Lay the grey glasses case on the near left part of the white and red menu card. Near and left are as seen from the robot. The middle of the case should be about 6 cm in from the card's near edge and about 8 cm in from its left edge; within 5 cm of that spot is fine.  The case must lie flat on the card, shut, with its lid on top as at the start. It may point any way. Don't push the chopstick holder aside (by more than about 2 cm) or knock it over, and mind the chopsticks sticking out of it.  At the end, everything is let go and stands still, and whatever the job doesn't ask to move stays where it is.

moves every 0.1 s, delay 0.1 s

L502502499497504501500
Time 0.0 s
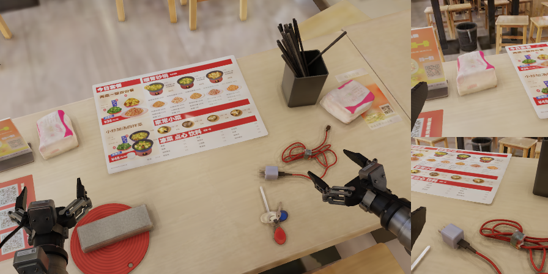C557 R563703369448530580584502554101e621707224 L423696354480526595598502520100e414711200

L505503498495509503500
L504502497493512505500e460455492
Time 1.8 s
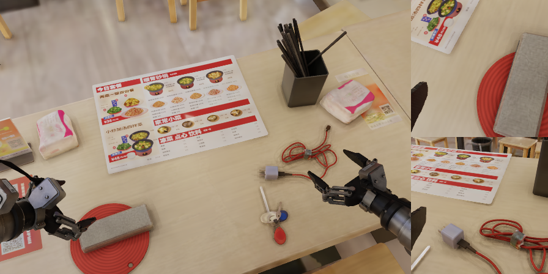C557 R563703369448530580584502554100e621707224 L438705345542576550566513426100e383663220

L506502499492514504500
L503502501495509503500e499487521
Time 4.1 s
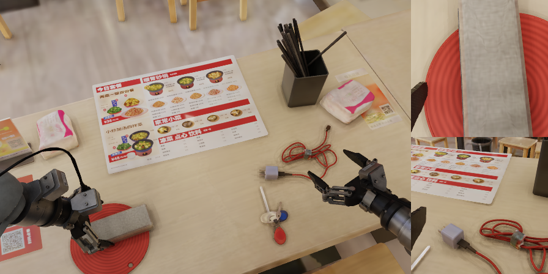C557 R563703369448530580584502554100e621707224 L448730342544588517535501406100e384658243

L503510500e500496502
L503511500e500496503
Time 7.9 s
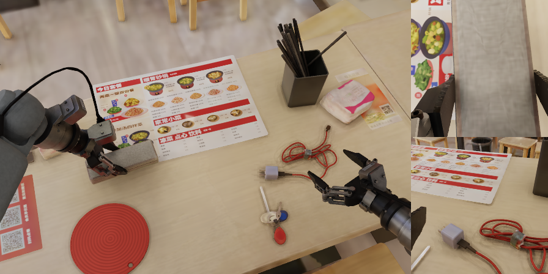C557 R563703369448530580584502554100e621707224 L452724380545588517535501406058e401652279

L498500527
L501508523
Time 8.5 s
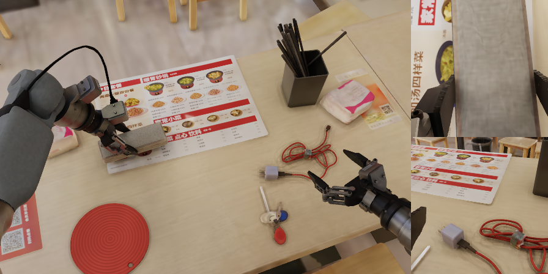C557 R563703369448530580584502554100e621707224 L456729396545588517535501406058e416653293

L501508506
L503509504
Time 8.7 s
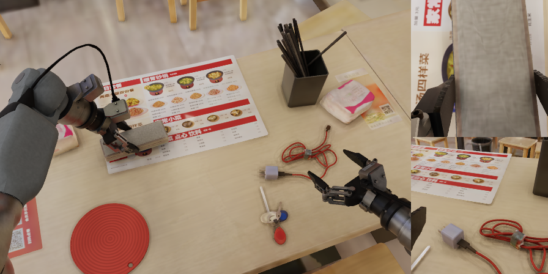C557 R563703369448530580584502554100e621707224 L456731397545588518535501406058e418654295

L505511503
L504508504
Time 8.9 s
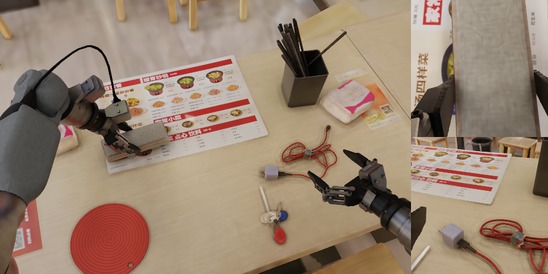C557 R563703369448530580584502554100e621707224 L457733398545588517535501406058e420655295

L503507504e506498505
L503506504
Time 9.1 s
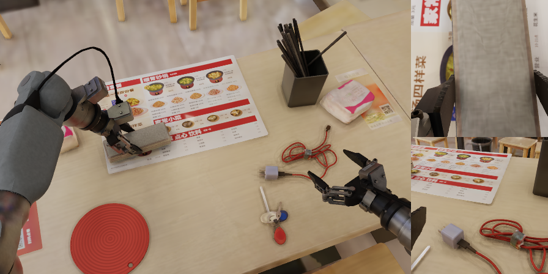C557 R563703369448530580584502554100e621707224 L458734398545588517535500406058e421655296

L501506503
L502505504
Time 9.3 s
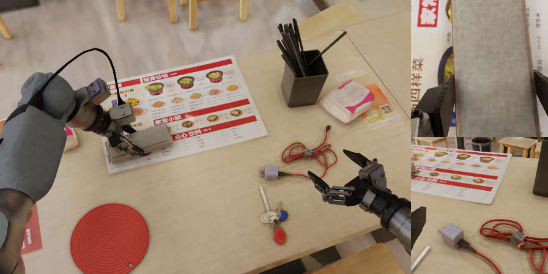C557 R563703369448530580584502554100e621707224 L458736399545588517535500406058e422655297

L502504503
L502502502
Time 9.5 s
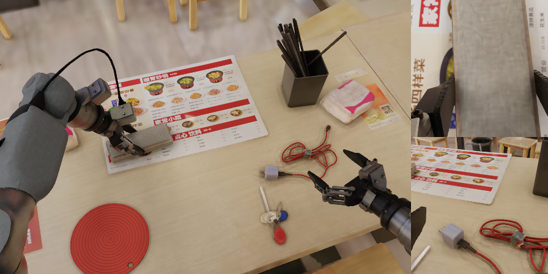C557 R563703369448530580584502554100e621707224 L459737399544588517535501406058e422656297

hold
hold
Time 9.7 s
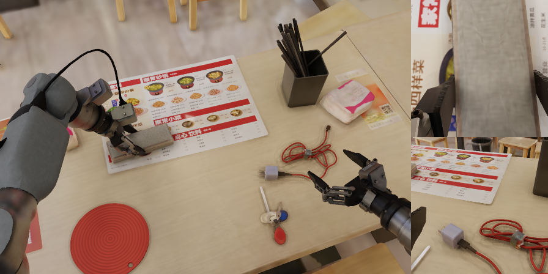C557 R563703369448530580584502554100e621707224 L459737399544588517535501406058e423656297

hold
L500499501500500500531
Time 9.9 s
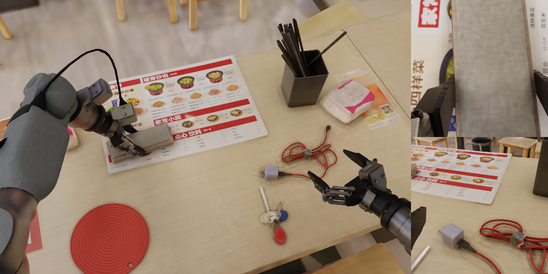C557 R563703369448530580584502554100e621707224 L459737399544588517535501406058e423656297

L500499500500500500531
L500499500500500500525
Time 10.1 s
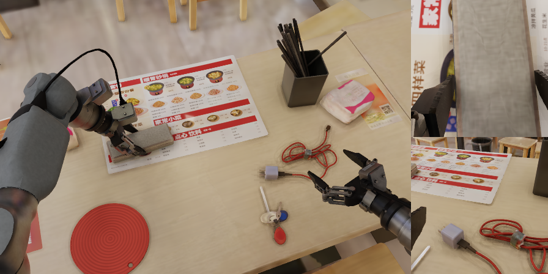C557 R563703369448530580584502554100e621707224 L459737400544588517535501406071e423656298

L500499499500500500508
L499492500
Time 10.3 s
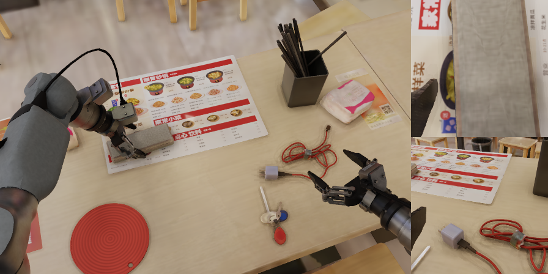C557 R563703369448530580584502554100e621707224 L459737400545588517535501406087e423656298

L499485500
L497472499
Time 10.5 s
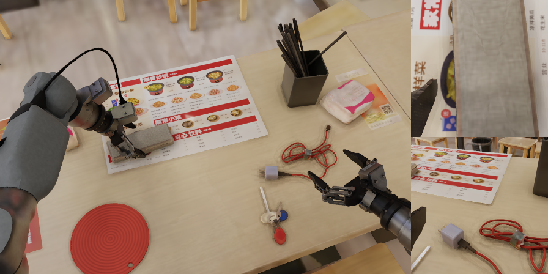C557 R563703369448530580584502554100e621707224 L459735400544588517535501406088e423655297

L495465498
L491458498
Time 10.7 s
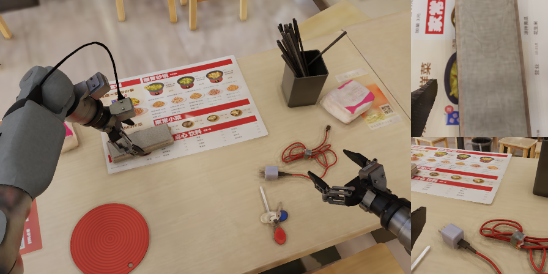C557 R563703369448530580584502554100e621707224 L458730399544588517535500406088e421652297

L489457496
L489462496
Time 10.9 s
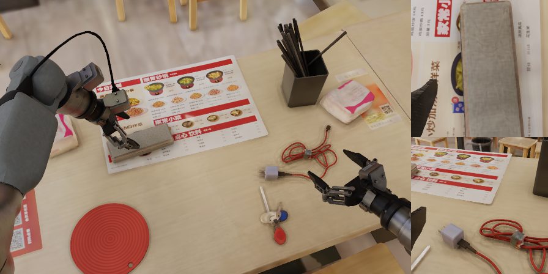C557 R563703369448530580584502554100e621707224 L456722398544588517535500406088e419648296

L490468497
L496482498
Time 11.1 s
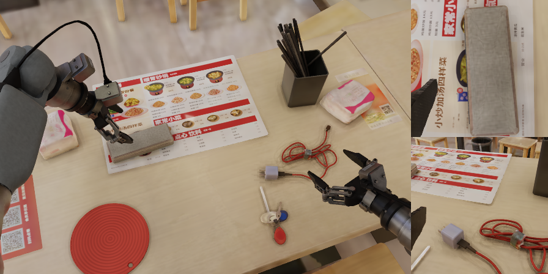C557 R563703369448530580584502554100e621707224 L454715398544588517535501406088e418645294

L499493500
hold
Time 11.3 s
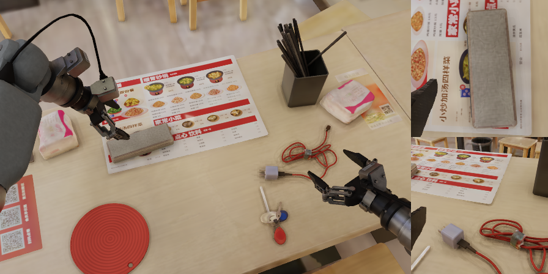C557 R563703369448530580584502554100e621707224 L453712398544588518535501406088e417643294

hold
hold
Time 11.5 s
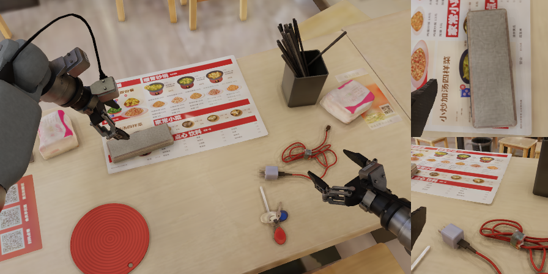C557 R563703369448530580584502554100e621707224 L453712398544588518535501406088e417643294

hold
hold
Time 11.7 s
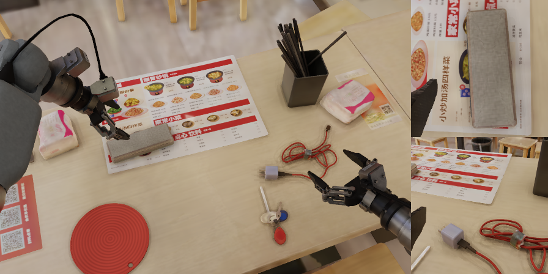C557 R563703369448530580584502554100e621707224 L453712398544588518535501406088e417643294

hold
hold
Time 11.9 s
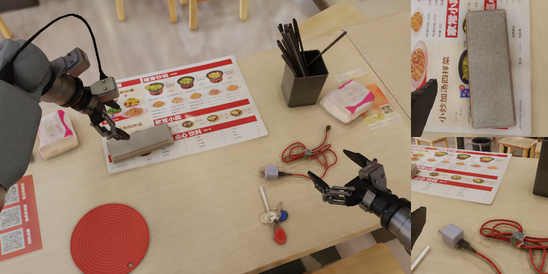C557 R563703369448530580584502554100e621707224 L453712398544588518535501406088e417643294

hold
hold
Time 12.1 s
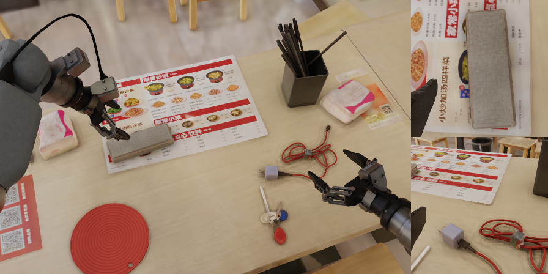C557 R563703369448530580584502554100e621707224 L453712397544588518535501406088e417643294

hold
hold
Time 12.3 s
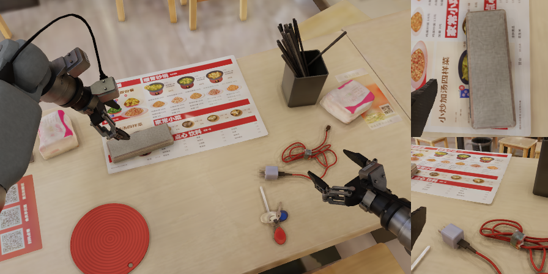C557 R563703369448530580584502554100e621707224 L453712397544588518535501406088e417643294

hold
hold
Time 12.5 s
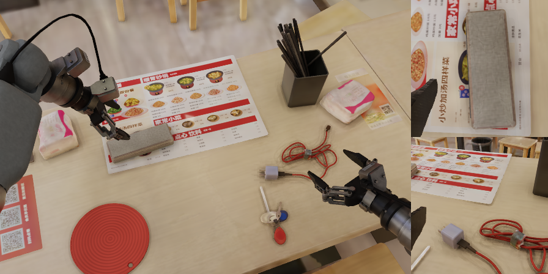C557 R563703369448530580584502554100e621707224 L453712397544588518535501406088e417643294

done
